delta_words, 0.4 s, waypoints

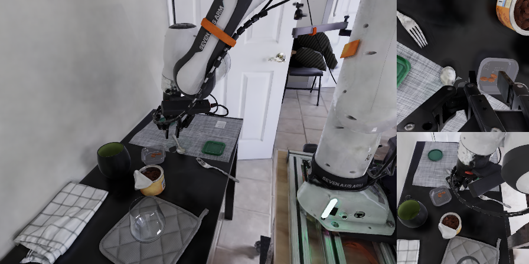R -105 412 634, -18 98 9, -94 -15 -31, 29. Camera 559, -2 54 84, 100 4 0

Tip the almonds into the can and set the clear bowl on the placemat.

R left 30 down 48 away 36 tipaway 3 cw 8 tipleft 2 open 1
